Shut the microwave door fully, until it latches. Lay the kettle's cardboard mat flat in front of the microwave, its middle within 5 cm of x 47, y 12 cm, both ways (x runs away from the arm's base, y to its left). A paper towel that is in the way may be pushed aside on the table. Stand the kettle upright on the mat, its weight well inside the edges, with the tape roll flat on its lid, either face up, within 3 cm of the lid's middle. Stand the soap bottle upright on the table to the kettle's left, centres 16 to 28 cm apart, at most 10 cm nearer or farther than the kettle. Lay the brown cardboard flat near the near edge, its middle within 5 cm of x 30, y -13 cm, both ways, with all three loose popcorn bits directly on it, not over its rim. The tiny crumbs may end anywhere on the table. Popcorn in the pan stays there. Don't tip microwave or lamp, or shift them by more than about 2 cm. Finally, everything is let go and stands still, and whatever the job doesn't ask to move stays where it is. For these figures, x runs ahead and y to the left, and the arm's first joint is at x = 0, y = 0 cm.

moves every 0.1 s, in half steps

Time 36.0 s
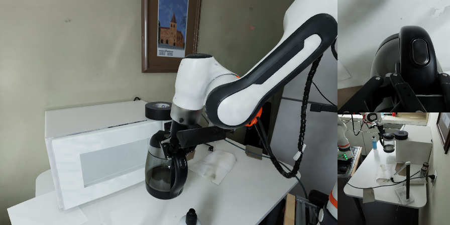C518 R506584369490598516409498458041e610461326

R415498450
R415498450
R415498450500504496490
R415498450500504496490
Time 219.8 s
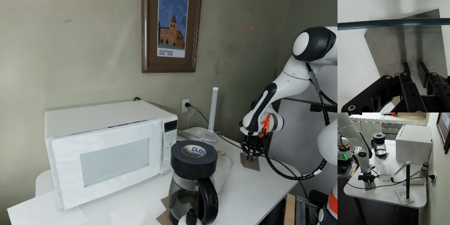C518 R626638461500600503577502436020e627486385

R472538430492502501500
R472538432492502501500
R472540432492500501500
R472540432492500501500
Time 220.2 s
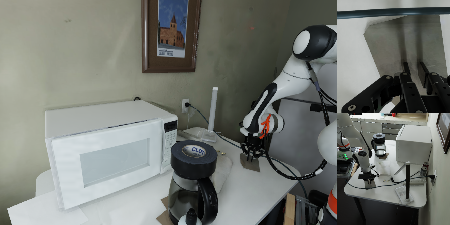C518 R625638459500600503577502436020e626485384

R472540432492500501500
R472540432492500501500
R472542432492502501500
R472542430492502501500
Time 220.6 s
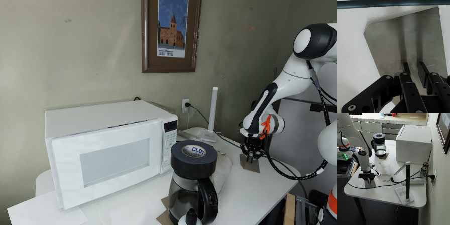C518 R623638457500600503577502436020e626484383

R472542430492502501500
R472540430492500501500
R473542428492500499500
R473540428492500499500
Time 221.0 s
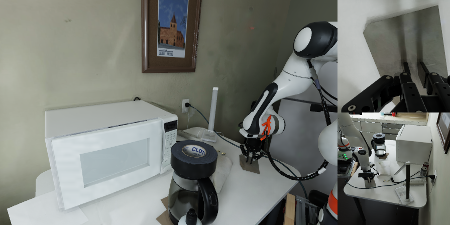C518 R622638454500600504576502436020e625483382

R473540428490500499500
R474538430490500499500
R476540430492500499500
R476538430492500499500
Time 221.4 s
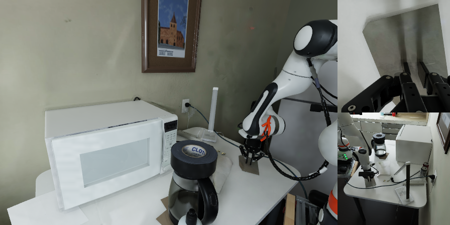C518 R620638452500600503576502436020e624482381

R478536430492500499500
R478532430492500499500
R478528432492500499500
R480530433492500499500
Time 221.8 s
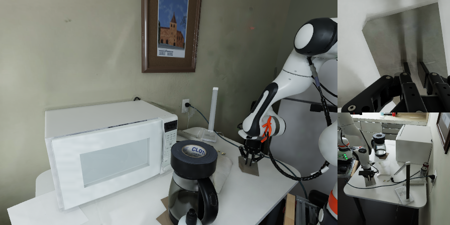C518 R618638449500600503577502436020e623481380

R480534435492500499500
R482532437492502499500
R482534437492502499500
R482534437494500500500
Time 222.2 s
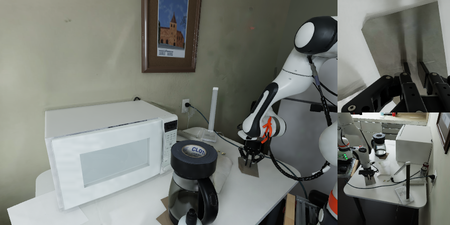C518 R617638446500600503576502435020e623480379

R480536435494500500500
R480536435494500500500
R480536433492500499500
R480536433492500499500
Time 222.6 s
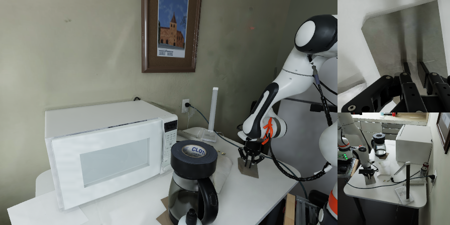C518 R615638444500600503577502436020e622480379

R482538433492500499500
R484538437492500499500
R488538441492500499500
R489538445492502499500
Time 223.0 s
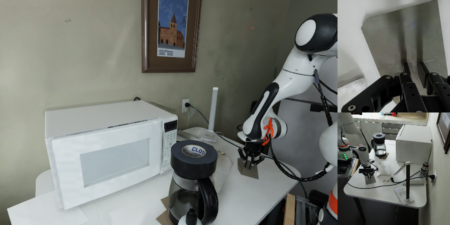C518 R614638443499600503577503436020e622479378

R489536447492502499500
R500500500500500500500
hold
R500498500
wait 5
R500504500498500500500
R500514500494500500500
R498520496492500499500
R498528494492500499500
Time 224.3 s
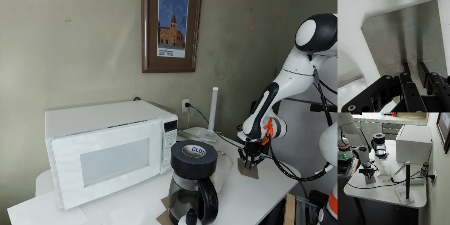C518 R614638443500600502577502436020e622479378

R497532488492500499500
R495536484494500500500
R493538478
R492540473
R490542467
R488544463
R487544457
R485546451
R483546447
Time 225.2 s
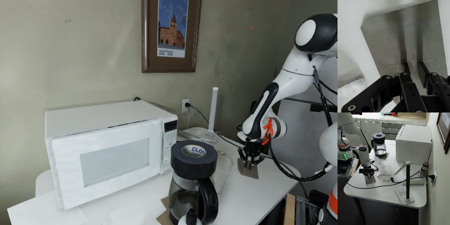C518 R614638443500600503577502436020e622479378

R482544441494500500500
R480542437492500499500
R480542431492500499500
R479540426490500499500
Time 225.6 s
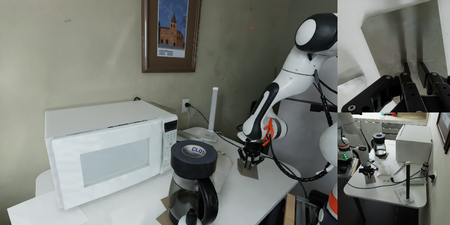C518 R614638442499600504577503436020e621479378

R481540427490500499500
R481538425490500499500
R483536425490500499500
R483534425492500499500
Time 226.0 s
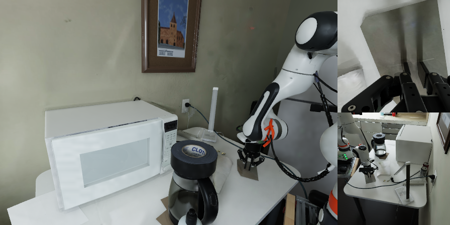C518 R612638439499600503577503436020e621478377

R485532425492500499500
R485530427492500499500
R487526427490500499500
R487526429490500499500
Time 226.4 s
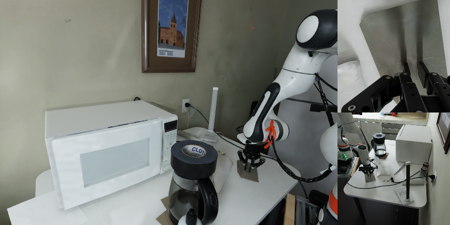C518 R611638436499600503577503436020e620477376

R486528431492502499500
R488530433492502499500
R488528435492502499500
R488528435492500497500
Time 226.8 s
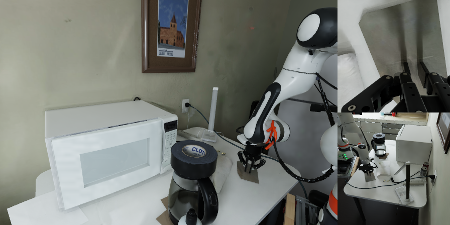C518 R610638433499600503577502436020e620477375

R486528433492500497500
R486530433492500497500
R488530433494500500500
R490530433494500500500
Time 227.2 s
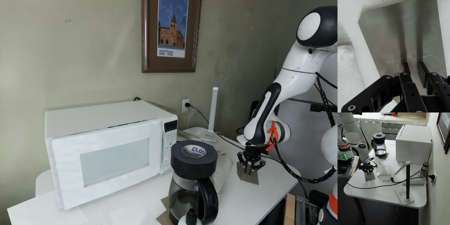C518 R608638431499600503577502436020e619476374

R490528433494500500500
R490528431492500499500
R488528431492500499500
R488526431492502497500
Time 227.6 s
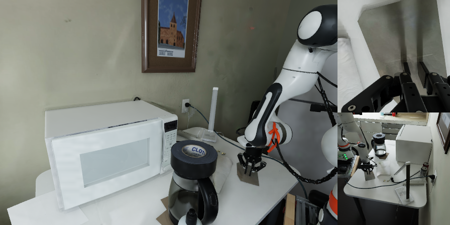C518 R608638428499600503577503436020e618475373

R488528431492502497500
R488530431492500497500
R490530433492500499500
R492528433492500499500
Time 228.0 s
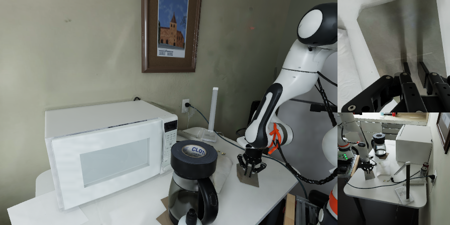C518 R606638426499600503577503436020e617475372

R492528433492500499500
R490528431492500499500
R489528429490500499500
R489526429490502497500
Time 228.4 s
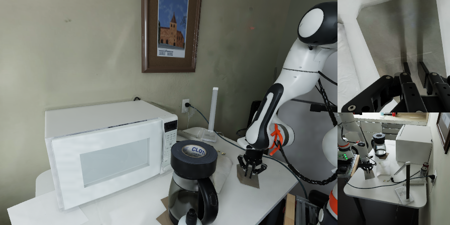C518 R606638423499600503577503436020e617474372

R489526429490502497500
R488526431492500497500
R488524433492500499500
R490524435492500499500
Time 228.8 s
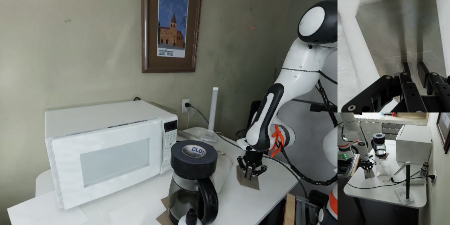C518 R604638420499600503577502436020e616474371

R490524435492500499500
R488526435492500497500
R486528435492502497500
R484526435492502497500
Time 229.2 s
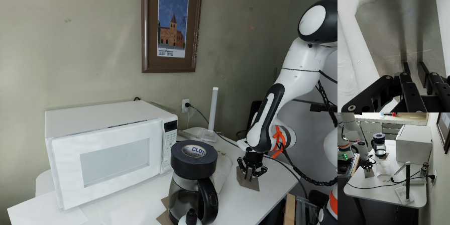C518 R603638418499600503577502436020e615473370

R486524437492500499500
R486524437492500499500
R488522437492500499500
R486522437492502499500
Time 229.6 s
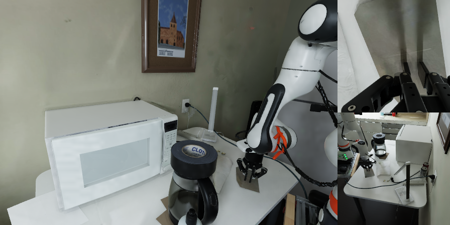C518 R602638416499600503577502436020e614473369

R484522435492502497500
R484524437494502498500
R484522437494500498500
R486522439494500500500
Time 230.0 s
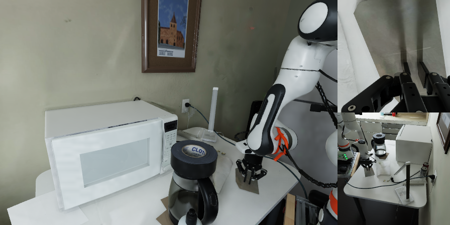C518 R600638413499600503577502436020e613473368

R490520441494502500500
R490520441494502498500
R488520439492502497500
R488520439492502497500
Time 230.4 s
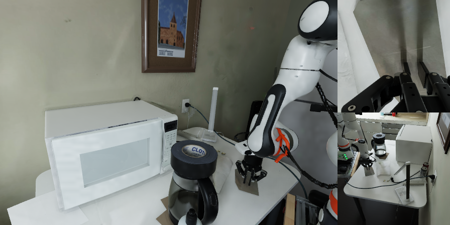C518 R598638410499600502577502436020e612472368

R490520441492502497500
R492522443494502498500
R492522443494502498500
R492524443494502498500
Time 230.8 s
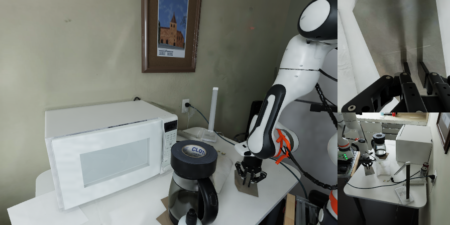C518 R596638408499600502577502436020e611472367

R490524441494500498500
R492524441494500498500
R492522441492502497500
R492520439492502497500
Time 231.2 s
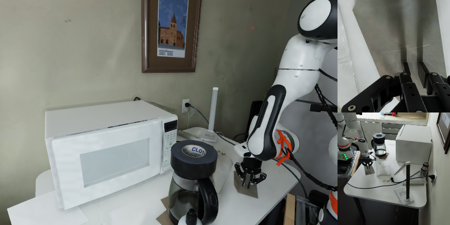C518 R595638406499600503577503436020e610472367

R492520439492502497500
R490520439492502497500
R490520439494502498500
R490518439494500498500
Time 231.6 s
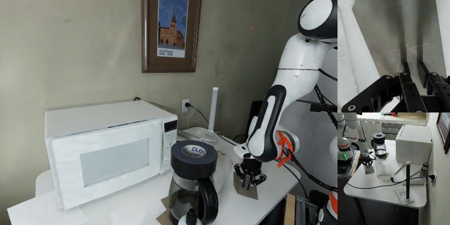C518 R593638404499600502577503436020e609471366

R490518439494500498500
R493518445494502498500
R497518452494502498500
R501518458494502498500
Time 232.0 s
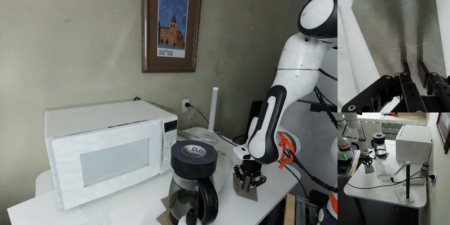C518 R592638401499600502577503436020e608471365

R501518460494502498500
R500500500500500500500
hold
R500498500
R500496500
R502494500
R502492498
R502492498
R502492498
R502492498
R502492498
R502492498
R502492498
R502492498
R502494500
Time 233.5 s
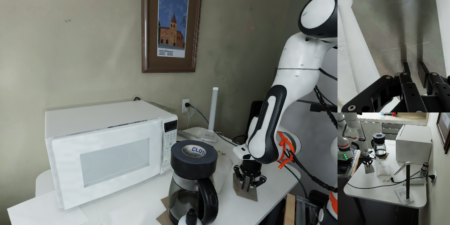C518 R592638401499600502577502436020e609471365

R504494500
R504494502
R504494504
R502496504
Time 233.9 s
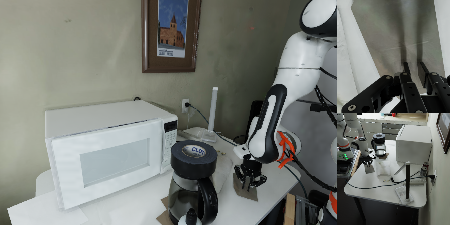C518 R592637401499600502577502436020e609471364

R502498502
hold
hold
hold
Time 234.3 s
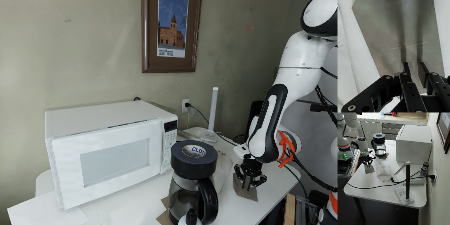C518 R592637401499600502577503436020e609470363

R502478506
R503458510
R512464535
R520476557500500500500
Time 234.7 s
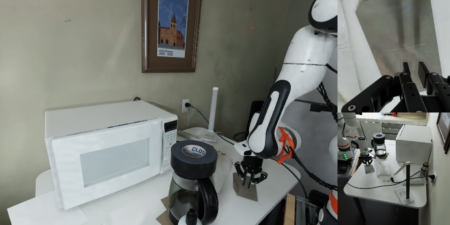C518 R593633403499600502577502436020e611468360

R527498576498502498500
R526516588
R523530586496500498500
R519540577494500498500
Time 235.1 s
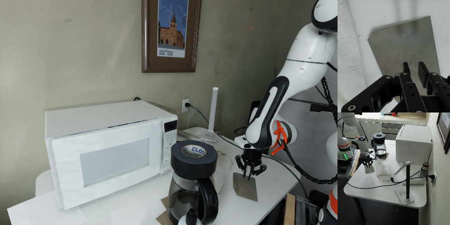C518 R598631413499600502576502435020e613468361

R515548555494500498500
R508550539
R502552524
R501550516
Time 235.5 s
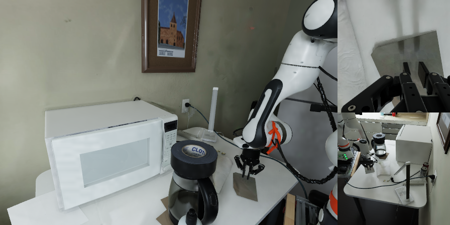C518 R599635417500600500576500435020e613471366

R499548516
R499546516
R499546518
R499546518
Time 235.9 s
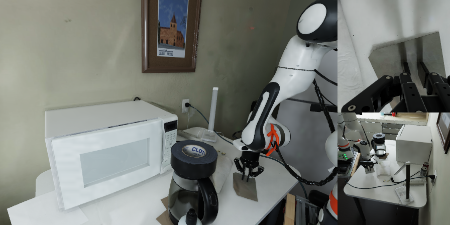C518 R599638417500600499576499435020e613473370

R499546514
R497550512
R496552506
R494552500
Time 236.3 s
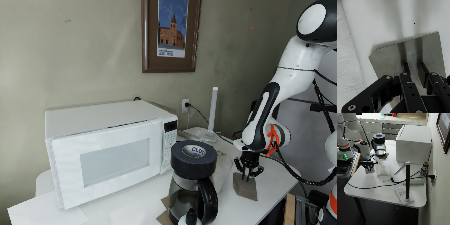C518 R599638417500600499576500435020e613473370

R492552493
R491550489
R489550483
R487550477
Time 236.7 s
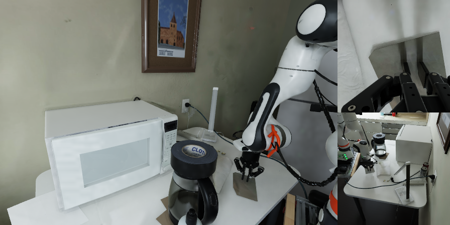C518 R599638417499600501576501435020e613473370

R488550473
R486550467
R484550463
R483552457
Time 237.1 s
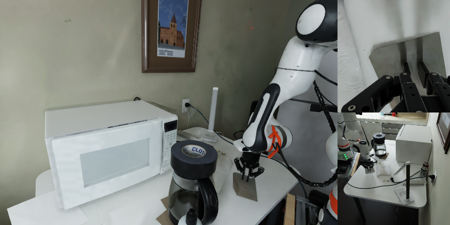C518 R599638417499600503576502435020e612473370

R481552453494498498500
R481552449492500497500
R480552445492500497500
R478550440492500497500
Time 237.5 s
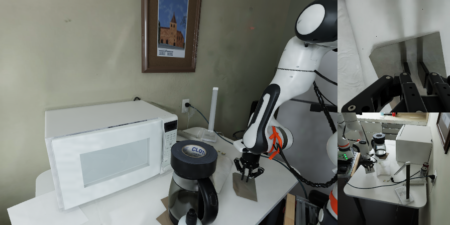C518 R598638417499600504577503436020e612473369

R476550436490500497500
R474550434490502497500
R474550434490502497500
R476548432490502497500
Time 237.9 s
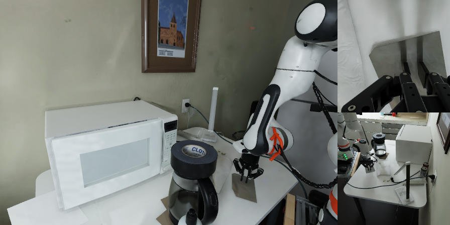C518 R597638415499600505577504437020e611473369

R476548432490502497500
R478546430488504497500e472524530
R475550428488502497500
R477550428488502497500
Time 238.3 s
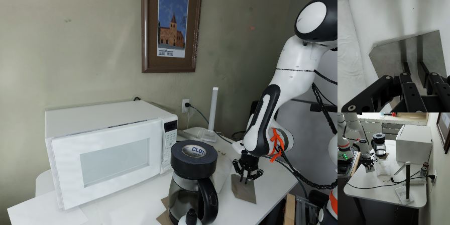C518 R595638413499600504577504436020e610473368

R476546430490502497500
R477546428488502497500
R477544428488502497500
R479544428488502497500
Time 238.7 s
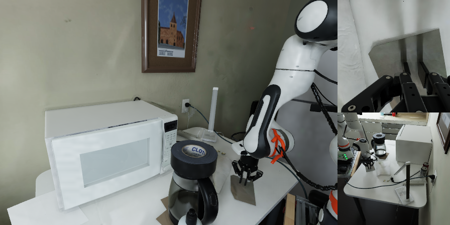C518 R593638411499600504577504436020e609473368

R478542430490502497500
R478540430490502497500
R478540430490502497500
R478538432490502495500
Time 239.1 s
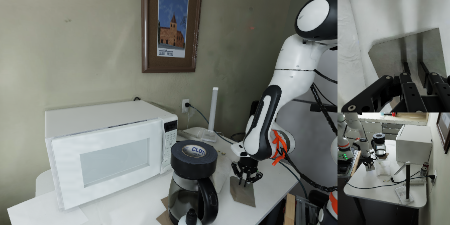C518 R591638408498600504577504437020e608472367

R484538439490502495500
R487536445490504495500
R491534451490504497500
R495534456490504497500
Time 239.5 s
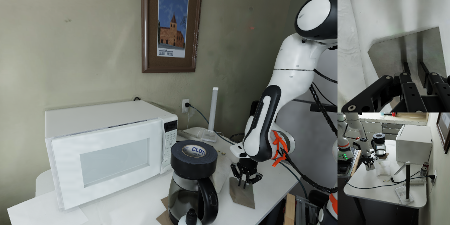C518 R590638406499600504577504437020e607472366

R500500500500500500500
hold
hold
hold
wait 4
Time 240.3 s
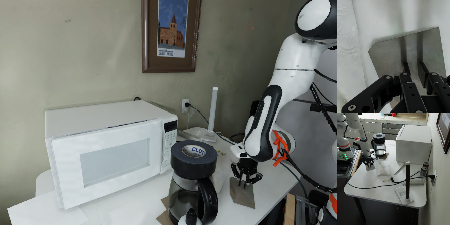C518 R590638406499600504578504437020e607472366

hold
hold
hold
R500472500
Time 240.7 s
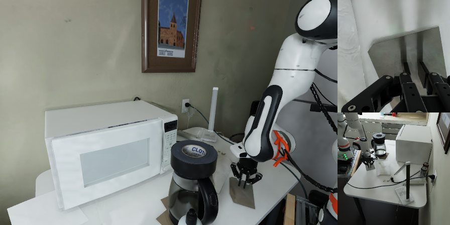C518 R590638406499600504577503437020e608471365

R500444500
R497418516500504502500
R492398530502508504500
R487414553500520506500
